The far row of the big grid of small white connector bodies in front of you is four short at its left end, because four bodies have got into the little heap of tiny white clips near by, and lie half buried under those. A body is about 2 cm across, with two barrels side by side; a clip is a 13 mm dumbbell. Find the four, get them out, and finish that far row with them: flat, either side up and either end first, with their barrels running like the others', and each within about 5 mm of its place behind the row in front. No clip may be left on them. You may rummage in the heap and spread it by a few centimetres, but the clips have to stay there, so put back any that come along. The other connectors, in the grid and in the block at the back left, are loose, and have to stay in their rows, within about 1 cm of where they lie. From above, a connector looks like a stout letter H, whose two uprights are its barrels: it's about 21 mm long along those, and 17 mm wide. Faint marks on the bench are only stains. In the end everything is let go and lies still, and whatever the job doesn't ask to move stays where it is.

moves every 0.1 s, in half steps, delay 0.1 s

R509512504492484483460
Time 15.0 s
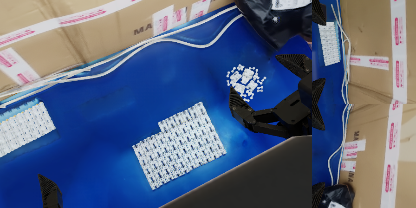C580 R537692305453557567582500557094e610620195 L436691257475557578595500531095e484621133

R519524507485468466460
R529520527485456456460e580534638
R533526533485452451460e578534675
R534528540490448451467
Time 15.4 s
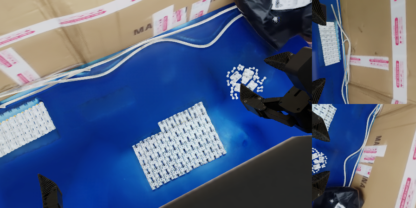C580 R543700304457577547566491574055e619624212 L436691257475557578595500531095e484621133

R529530538490448454477
R534538536492448455488
R534538536495448458495
R538542533494446460500
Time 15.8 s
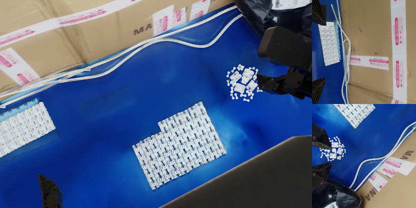C580 R550708308471592526531483594028e628624247 L436691257475557578595500531095e484621133

R539544531494446464500
R539544535496448470500
R539548531494448471500
R534550527492448474500
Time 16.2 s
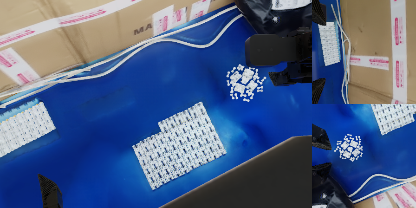C580 R557718311486598512490487599027e627616271 L436691257475557578595500531095e484621133

R526552525490448478500
R519542520489458482500
R509532513491468487500
R498514510496482494500
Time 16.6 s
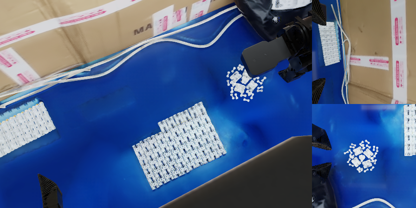C580 R562727314499600501457498590027e623615280 L436691257475557578595500531095e484621133

R498504504
R496500500
hold
hold
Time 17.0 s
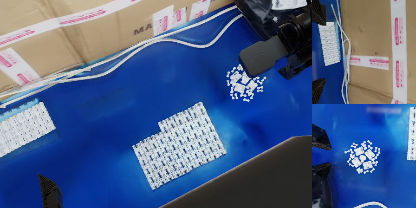C580 R562728315500600500453500588027e621615281 L436691257475557578595500531095e484621133

R496504494499480502500
R494504489500458500500
R502506486501446498500
R500508485500440500500
R502508486499438497500
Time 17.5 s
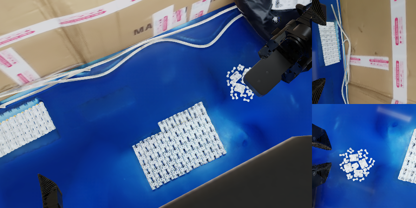C580 R559729312499600500428499569027e622613282 L436691257475557578595500531095e484621133

R502508486501438498500
R498508486501440498500
R500508487501440498500
R495508487500438500500
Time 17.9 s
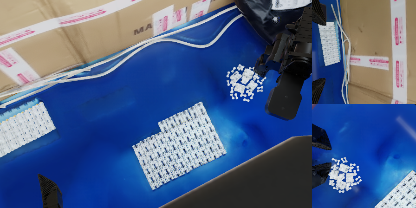C580 R559731308500600500405500530027e622612284 L436691257475557578595500531095e484621133

R493508486500438500500
R492508488502440501500
R489508486501438503500
R490510484500438500500
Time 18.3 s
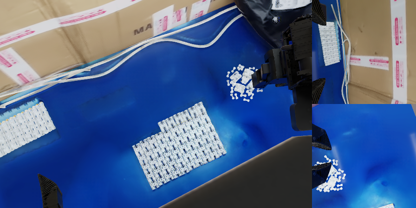C580 R558733305500600500401500484027e619612286 L436691257475557578595500531095e484621133

R489510486500438500500
R486510487499438502500
R488510488500438500500
R490510493500450500500
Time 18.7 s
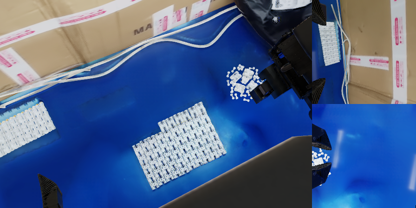C580 R557735301500600500418500442027e615614289 L436691257475557578595500531095e484621133

R489508495499460502500
R496504500500478500500
R496500498500494500500
hold
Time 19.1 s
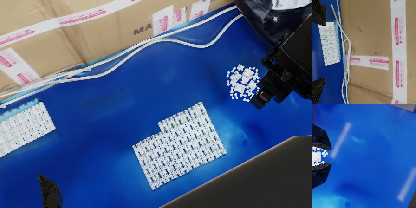C580 R556737300500600500434500425027e612615291 L436691257475557578595500531095e484621133

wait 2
R501504498
R501506498
R501508498
R498508499
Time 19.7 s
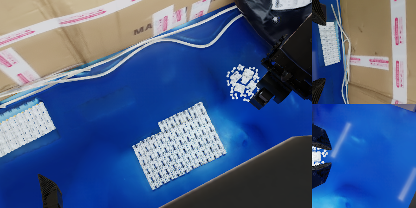C580 R556737300500600500434500425027e612615291 L436691257475557578595500531095e484621133

R498510499
R499510497
R501508498
R501508498
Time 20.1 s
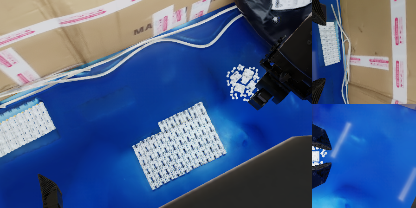C580 R556739300500600500434500425027e611616291 L436691257475557578595500531095e484621133

R500500500
hold
R500498500
hold
R500500500
R500502500
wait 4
R499496502
R498488504
R491490509
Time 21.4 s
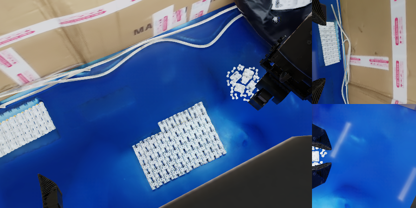C580 R556738300500600499434500425027e611616291 L436691257475557578595500531095e484621133

R488496516
R484500517
R489498510
R489498510
